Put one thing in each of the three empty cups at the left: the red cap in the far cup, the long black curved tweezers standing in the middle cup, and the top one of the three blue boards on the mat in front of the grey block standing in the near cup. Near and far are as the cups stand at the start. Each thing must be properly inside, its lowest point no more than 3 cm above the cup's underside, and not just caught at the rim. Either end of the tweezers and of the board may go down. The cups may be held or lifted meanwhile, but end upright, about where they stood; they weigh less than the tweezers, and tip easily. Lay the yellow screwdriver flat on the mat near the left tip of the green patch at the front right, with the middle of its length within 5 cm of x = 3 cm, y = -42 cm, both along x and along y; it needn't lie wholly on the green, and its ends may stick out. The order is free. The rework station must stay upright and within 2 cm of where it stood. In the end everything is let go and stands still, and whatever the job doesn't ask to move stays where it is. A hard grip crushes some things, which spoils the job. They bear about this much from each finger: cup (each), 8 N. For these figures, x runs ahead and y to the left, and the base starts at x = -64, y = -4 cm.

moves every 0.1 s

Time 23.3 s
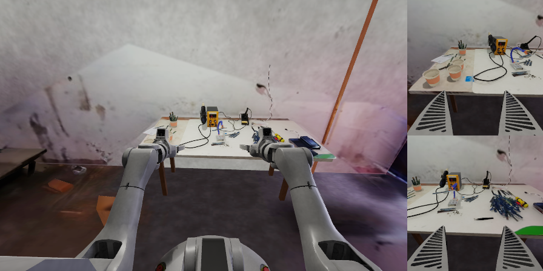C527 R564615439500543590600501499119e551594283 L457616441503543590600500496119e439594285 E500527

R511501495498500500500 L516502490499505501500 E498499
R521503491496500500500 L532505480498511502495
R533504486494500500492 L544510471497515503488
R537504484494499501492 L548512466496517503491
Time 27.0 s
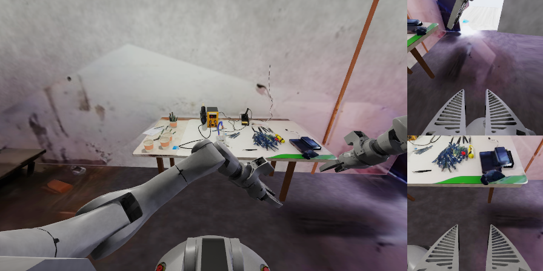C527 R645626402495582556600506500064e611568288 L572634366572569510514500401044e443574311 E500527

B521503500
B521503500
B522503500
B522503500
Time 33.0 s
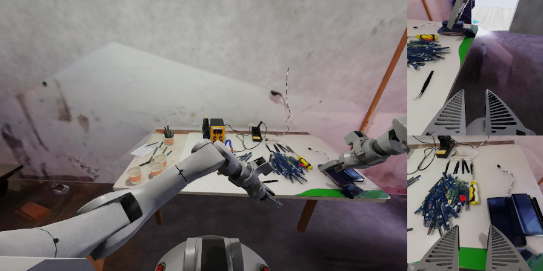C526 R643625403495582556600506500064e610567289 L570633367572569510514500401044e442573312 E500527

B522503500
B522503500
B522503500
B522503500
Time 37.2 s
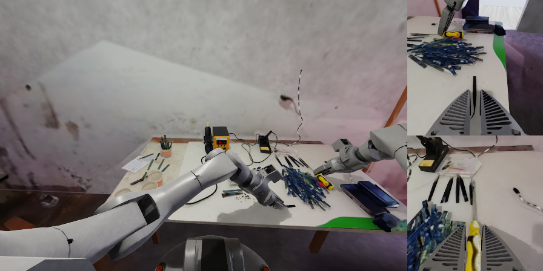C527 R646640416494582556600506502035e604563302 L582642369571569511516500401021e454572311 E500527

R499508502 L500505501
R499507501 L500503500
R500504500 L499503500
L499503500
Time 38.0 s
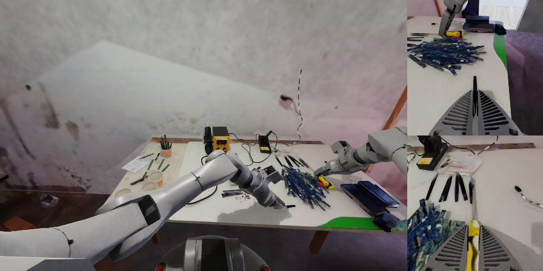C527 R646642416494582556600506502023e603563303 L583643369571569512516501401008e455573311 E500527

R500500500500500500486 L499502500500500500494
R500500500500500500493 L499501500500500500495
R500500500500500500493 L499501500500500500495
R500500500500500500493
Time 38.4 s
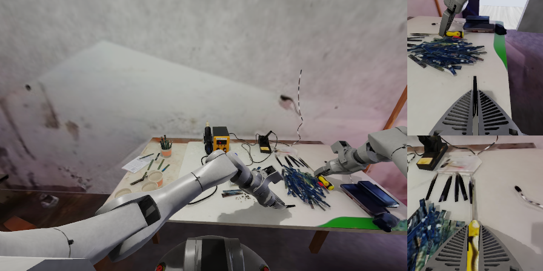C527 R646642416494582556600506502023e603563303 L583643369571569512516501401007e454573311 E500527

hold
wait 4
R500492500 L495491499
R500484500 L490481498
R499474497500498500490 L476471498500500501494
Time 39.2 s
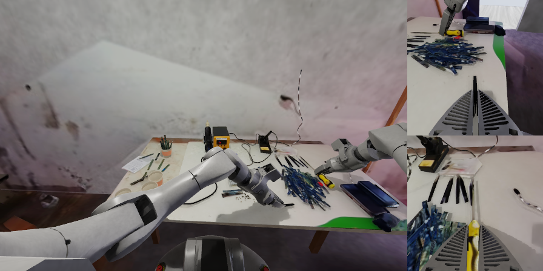C527 R645638416494582556600506503023e605562302 L579639368571570512516501401007e451572311 E500527

R498468494500496500490 L464467498499499502494
R496474484500490499490 L451467500499499504494
R493482475501486499490 L444469499499499505494
R494493470501483498490 L439473501498498507494
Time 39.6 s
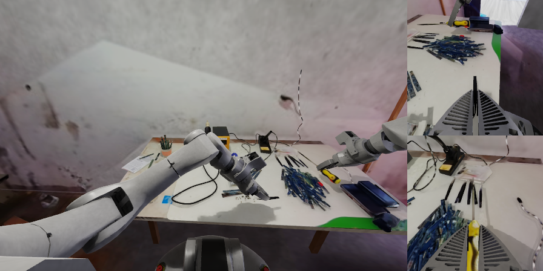C527 R642628410486582556598504519023e612563295 L560628367566574511518499402007e438568312 E500527

R494499469500483498490 L439476502497497508494
R493502469500483498490 L437478504497497510494
R492502470501482499490 L436481504497497512494
R492502470501482499490 L436483505497497513494
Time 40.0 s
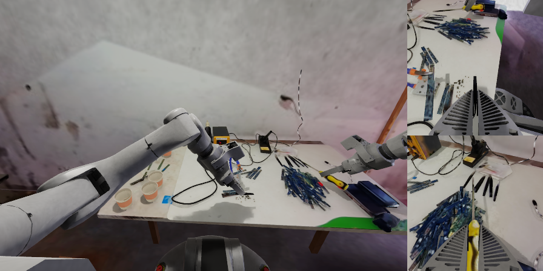C527 R639628400475582552592502540023e619563285 L538623368555583510522497402007e427559315 E500527

R492500470501483499490 L436482506497497513494
R491500471501483499490 L431478517499495513494e467413509
R491500471501482498490 L425476519499494514494e474417503
R491499471501482498490e513490484 L426471525501494514494
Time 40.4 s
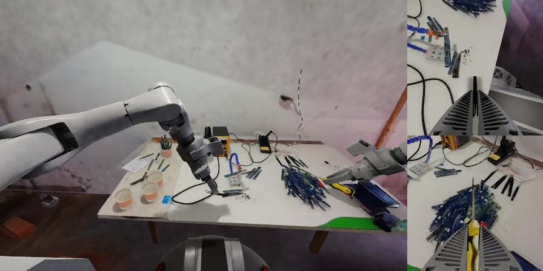C527 R635628389464582546578500562023e623562278 L512621366538592504526493404007e416530319 E500527

R491499471501483499490e512489486 L434474519500495512494
R495499471501483499490 L437480514498496512494
R493500471501482499490 L437484514497496512494
R491500471501482498490 L439485518498496511494
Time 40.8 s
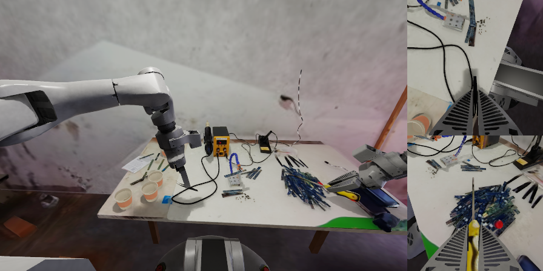C527 R630628377454581535558497582023e627559273 L481616371518598501533495406007e414510318 E500527

R492500472501483498490 L441486519498497511494
R493500470501483499490 L441489519498497511494e511463498
R497495473502483498490 L443489521499497511494e515466499
R500494476504486498490 L448486522499498510494
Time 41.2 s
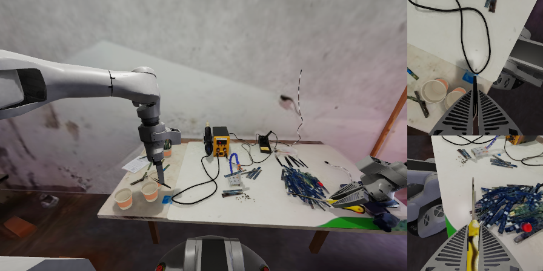C527 R626633363449583523538498593023e630554270 L458616376502600496538496408007e417500317 E500527

R501495479504488499490 L450489520498499510494
R500506477501491500490 L461492515499499508494
R500502485502494500490 L471494512499499506494
R501497495502498500490 L486496506e512490501
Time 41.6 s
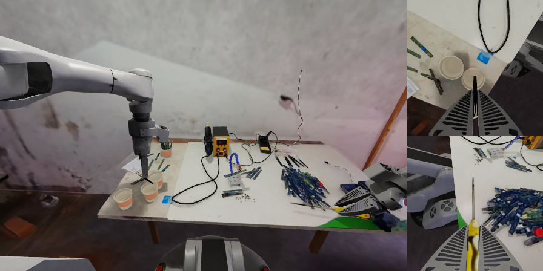C527 R626633355447583519525494597023e632550266 L438614381489599493542498409007e423496319 E500527

R500499498 L499496504e508491500
L505494505
L504497502
L504497501
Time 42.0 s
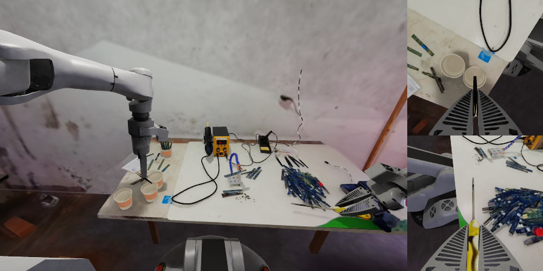C527 R626633355447583519524494597023e632550266 L438614382488599493542498409007e424494319 E500527

L504497501
L503499501
L502500500
hold
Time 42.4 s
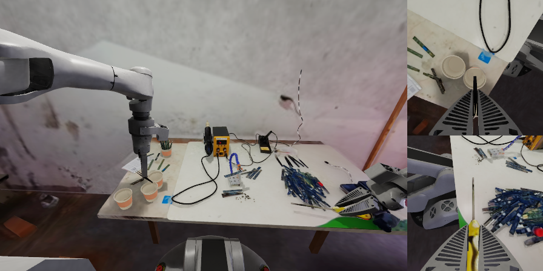C527 R626633355447583519525494597023e632550266 L438613382489599493541499409007e424494319 E500527

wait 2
R500511500 L500513499
R500521500 L500525499
R499522498 L498538496
R499517499 L497544496
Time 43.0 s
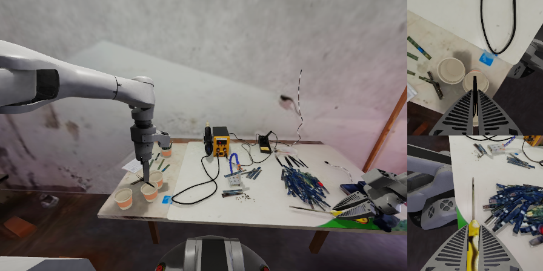C527 R626639355446582519525494597023e631553267 L439623383489599495540499409007e424499321 E500527

R500512499 L497535496
R500509499 L498524495e504508503
R501505499 L499514498e504501502
R501503498 L498507501
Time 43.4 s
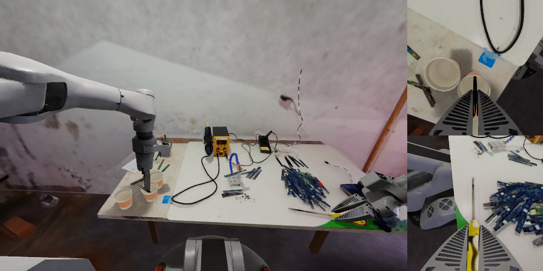C527 R626641355446582519525494597022e630555268 L439632382489599493541498409007e425503322 E500527

R501502498 L498503501
R500501498 L498502499
R500501499500499500519 L498502499500500499514
R501501499500499500519 L498502499500500500509
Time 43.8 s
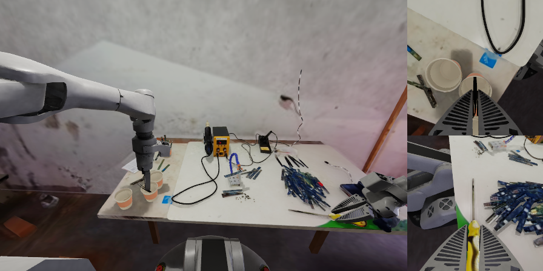C527 R626642355446582519525494597026e630555268 L439632382490599494541499409008e425503322 E500527

R500501499500500500513 L498501498500500500507
Re502496499 L499501498
L499501499
R501497503
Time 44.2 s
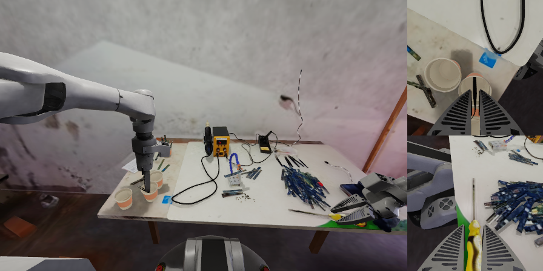C527 R626642355446582519525494597039e630555268 L439632382490599494540499409015e425504322 E500527

hold
hold
hold
hold
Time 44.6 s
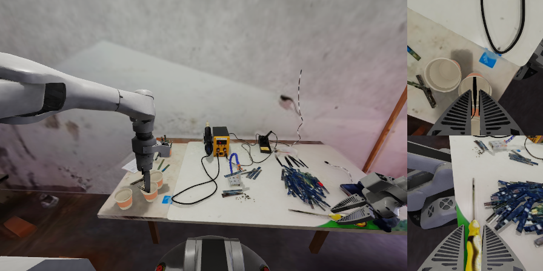C527 R626642355446582519525494597039e630555269 L438632382490599494540499409015e425504322 E500527

hold
hold
hold
R498490500 L501488500
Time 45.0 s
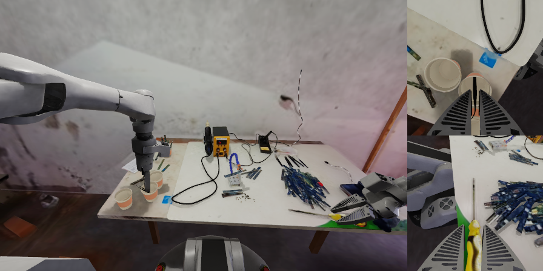C527 R626641355446582519525494597039e631554268 L438632382490599494540499409015e425503322 E500527

R496481501 L502477501
R497470505499502499500 L512463504500500497500
R498462512499505499500 L520456507501501495500
R506472525499512499500 L537473511503504487500
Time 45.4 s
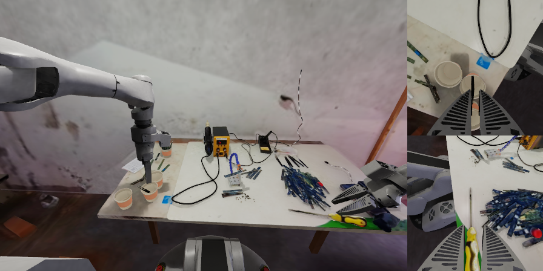C527 R624632357447583519528495596039e633548265 L442621382493600493541497409015e425497320 E500527

R514487534497518498500 L552493512505507480500
R516494539496521498505 L554506509505507477500
R514495540497521498505 L554508507504507477500
R514496540497520498500 L555510507503506478500e487523499
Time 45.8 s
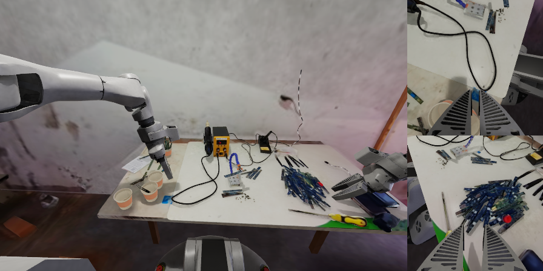C527 R632628372458586530556499583042e632547270 L467620387527596499529491405015e416502318 E500527

R514496540497520498500 L557512507503506478500
R512495540497519498500 L559515506504506478500
R512495537497518498500 L561518505504506478500
R509495531498515499500 L562521502503506480500
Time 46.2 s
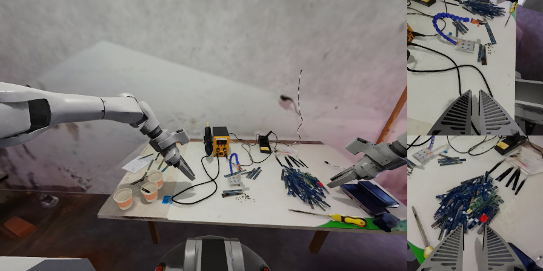C527 R638628387469588536576500565042e628549280 L492624391555584501519489402015e415514319 E500527

R507496525499512500500 L563524500503506482500
R504498514500506500500 L560524498502505484507
R501499505 L556524497502505486507
L544520497502504490506e520536505
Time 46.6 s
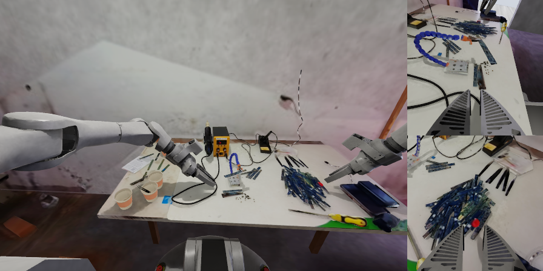C527 R639627391471588538580501560042e626549285 L511632391570572500511489401021e422527323 E500527

L536515496501503492500e517530503
L518512494500502496500
L507505496
L503499500
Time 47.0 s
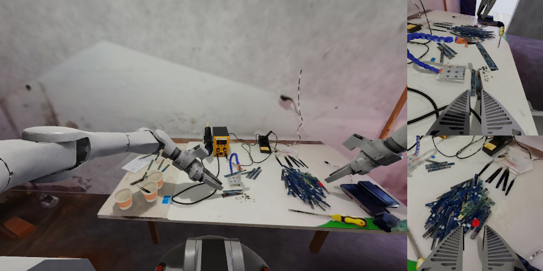C527 R639627391472588537580500560042e626549285 L520636390574567499508489401023e426535323 E500527

L502498500
L502498500
L502498500
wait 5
R496508505 L507505502500500500496
R492516511 L514509504
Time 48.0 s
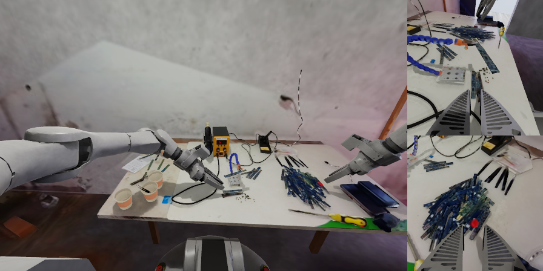C527 R639628392472588538581500559043e625550285 L521636390575567499508490401022e427535324 E500527

R488524513499500500495 L517513502499500500493
R488528513499500500495 L517514501
R491521508 L511512500
R494514503 L505508499
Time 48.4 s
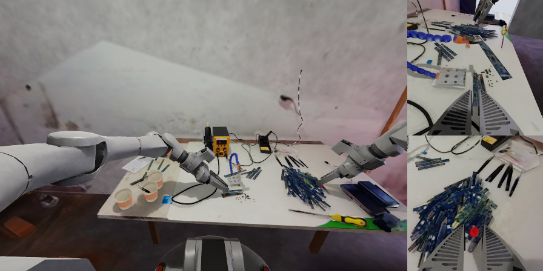C527 R636636397473588538581500558037e620554291 L527641392575567499508489401014e434539325 E500527

R497510500 L502506499
R498510498 L501506499
R498507498 L501505498
R499505498 L500503498
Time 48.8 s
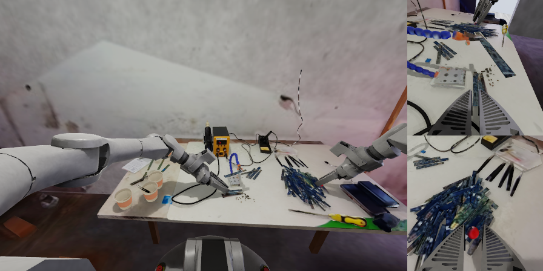C527 R635638398472588538581500558037e619555292 L528643392575567499508489401014e436540325 E500527

R499503498 L500502499
R499503498 L500502499
R499502498500499500495 L500502499500501500495
R499502498500499500495e503497497 L499502499500501500495
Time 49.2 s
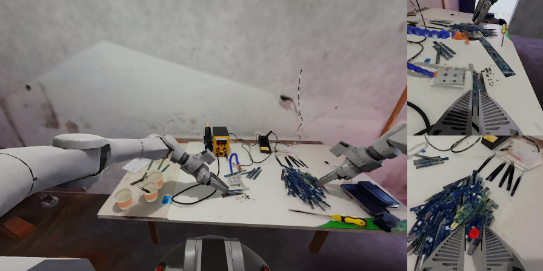C527 R635639398472588538581500558035e619555292 L528643391575566498507489401011e436540325 E500527

R499502498500499500493 L499501500500500500495
R500495503501500500493 L499501500500500500495
R499499501500500500493 L499501500500500500495
R500501499500500500493 L499501500500500500495
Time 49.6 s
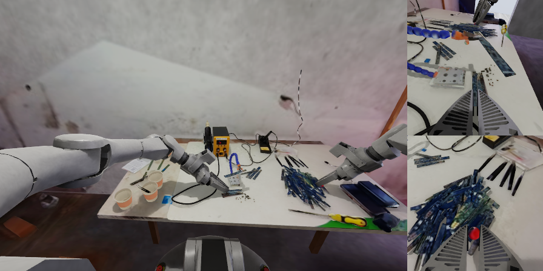C527 R635639397472589537581500559024e620554292 L528643391575566498507489401008e437540325 E500527

R500501499500500500493 L499501500500500500507
R500501499500500500493
R499500499500500500495
R500500500500500500495
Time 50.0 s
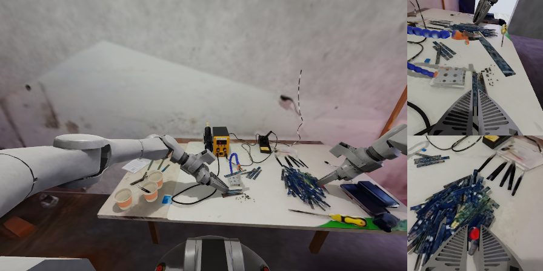C527 R635639397473589537581500559023e620554291 L528643391575566498507489401008e437540325 E500527

R500501499500500500507
hold
hold
hold
